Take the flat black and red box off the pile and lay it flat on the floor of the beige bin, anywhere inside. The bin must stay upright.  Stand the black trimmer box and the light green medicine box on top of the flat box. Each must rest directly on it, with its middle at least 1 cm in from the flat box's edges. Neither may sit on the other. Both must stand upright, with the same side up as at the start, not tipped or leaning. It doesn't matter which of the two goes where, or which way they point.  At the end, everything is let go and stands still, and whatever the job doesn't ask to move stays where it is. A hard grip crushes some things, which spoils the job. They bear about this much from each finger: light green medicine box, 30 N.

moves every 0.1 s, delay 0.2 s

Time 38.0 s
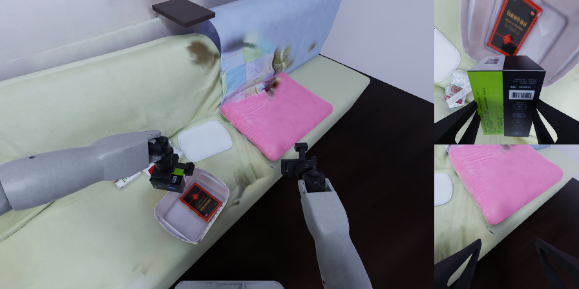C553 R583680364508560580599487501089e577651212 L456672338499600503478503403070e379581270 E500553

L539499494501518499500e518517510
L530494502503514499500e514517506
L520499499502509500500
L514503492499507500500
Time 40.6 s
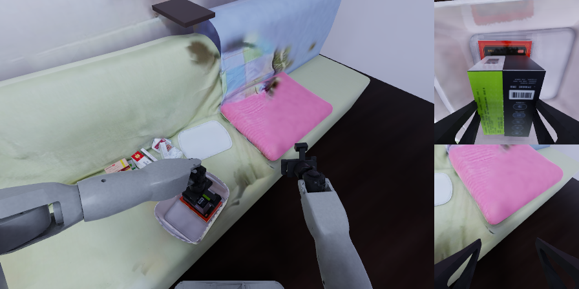C553 R583680364508560580599487501089e577651212 L481699330501600501438501421070e397603274 E500553

L500510499e504511494
L501510496
L500508494
L500504498
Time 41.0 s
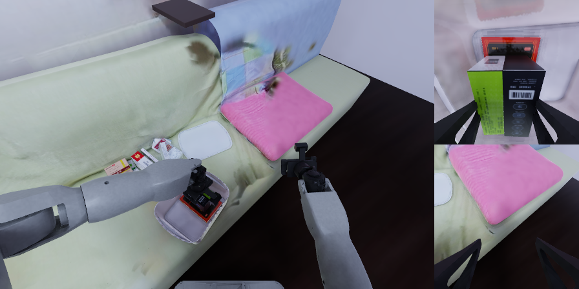C553 R583680364508560580599487501089e577651212 L481701333501600503439503421070e399606273 E500553

L500503499
L500503498
L500503498
L500503499
L500502499
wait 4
L500501500499500500521
L499501500499500500521
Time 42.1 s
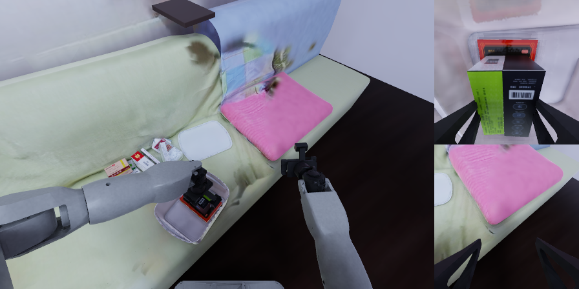C553 R583680364508560580599487501089e577651212 L481702331501600502438502421070e399606273 E500553

L500502500500500500513
hold
hold
hold
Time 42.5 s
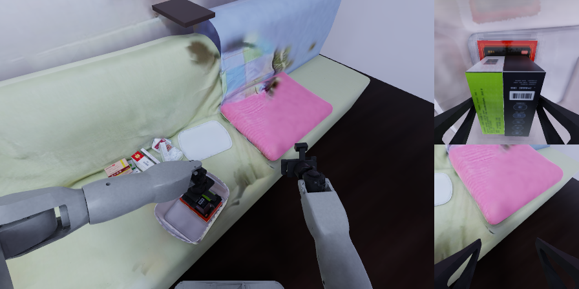C553 R583680364508560580599487501089e577651212 L481702331501600501438502421089e399606273 E500553

hold
L500495500
L500488500
L500478501
L499471502
L499462503
L499457503
L499462503
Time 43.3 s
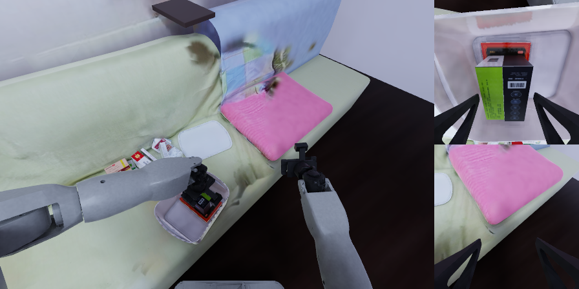C553 R583680364508560580599487501089e577651212 L482694330500600501438501422089e397603273 E500553

L499470503
L499481501
L499486500
L499494500
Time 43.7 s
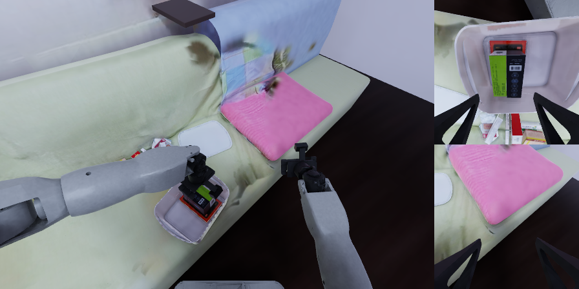C553 R583680364508560580599487501089e577651212 L482680332501600502438502422089e393598274 E500553

L499498500e500504498
hold
hold
L500502497
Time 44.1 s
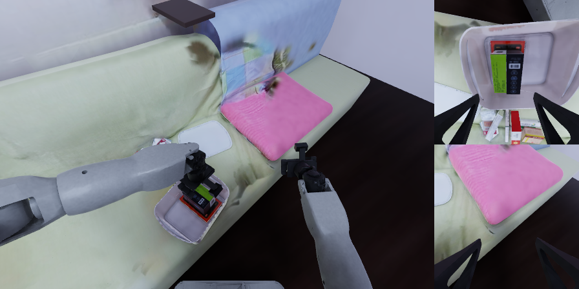C553 R583680364508560580599487501089e577651212 L482677332501600502438502421089e393597274 E500553

L500502498
hold
hold
hold
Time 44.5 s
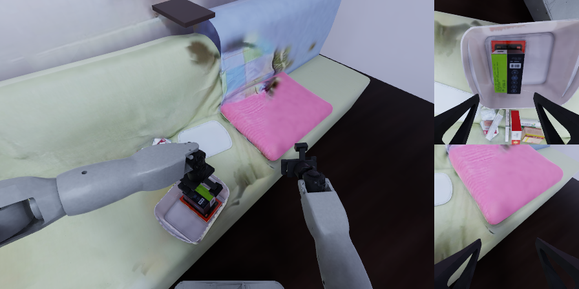C553 R583680364508560580599487501089e577651212 L482677332501600502438502421089e393597274 E500553

hold
hold
hold
hold
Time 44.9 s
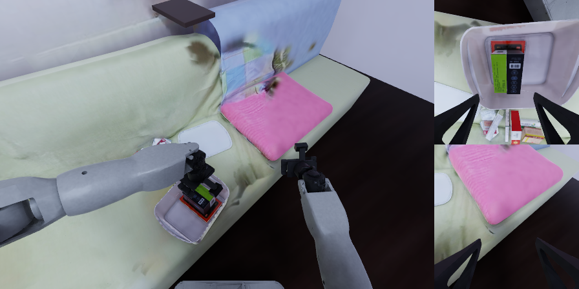C553 R583680364508560580599487501089e577651212 L482677332501600502438502421089e393597274 E500553

hold
hold
hold
hold
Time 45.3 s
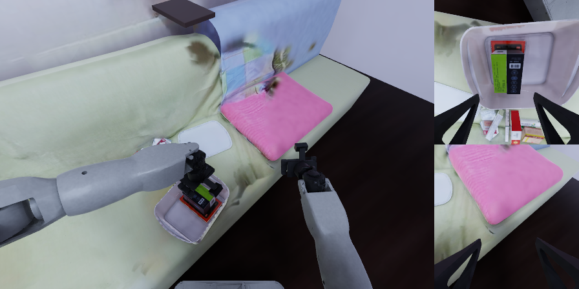C553 R583680364508560580599487501089e577651212 L482677332501600502438502421089e393597274 E500553

hold
hold
hold
hold
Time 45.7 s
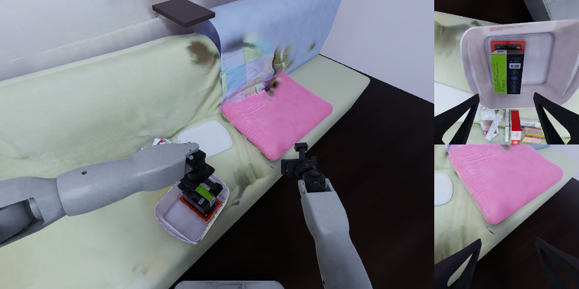C553 R583680364508560580599487501089e577651212 L482677332501600502438502421089e393597274 E500553

done
